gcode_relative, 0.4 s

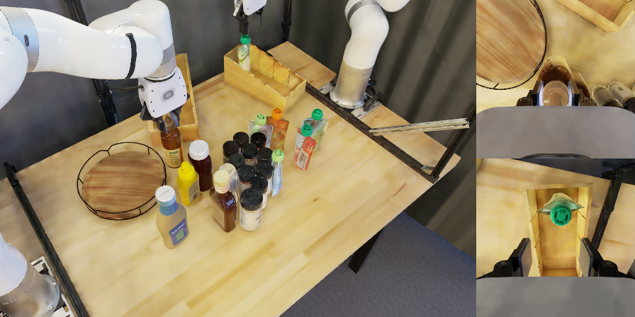R 279 -336 223, 0 0 -100, 16 -99 0, 53. L 94 86 210, 0 2 -100, 0 -100 -2, 29. Camera -526 371 890, 49 -40 -78, -63 -77 0

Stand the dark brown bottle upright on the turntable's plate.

T1 G91 G1 X-111.1 Y19.4 Z1.8 A0.1 B0.2 C-8.4 S54.1
T2 G91 G1 X15.6 Y24.7 Z32.9 A0.0 B0.0 C0.0 S14.2
